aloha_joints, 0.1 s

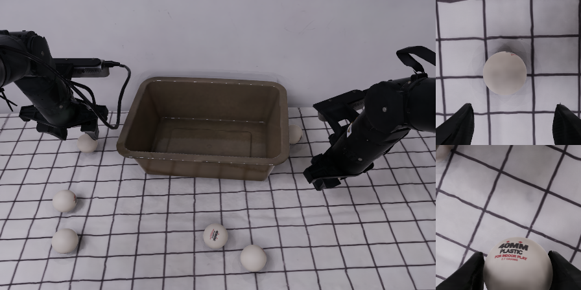R joints 18 110 -71 3 38 -10, 399 -154 66, 25 12 -96, 44 -90 1, 39. L joints -1 125 -98 -4 49 2, 502 294 79, 29 0 -96, -1 -100 0, 52. Camera 18 23 549, 69 2 -73, 0 -100 -2
[-0.009, 2.177, -1.707, -0.062, 0.863, 0.036, 0.52, 0.313, 1.926, -1.243, 0.053, 0.656, -0.174, 0.39]

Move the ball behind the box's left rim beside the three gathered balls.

[-0.003, 2.174, -1.713, -0.057, 0.848, 0.026, 0.53, 0.313, 1.926, -1.243, 0.053, 0.656, -0.174, 0.36]
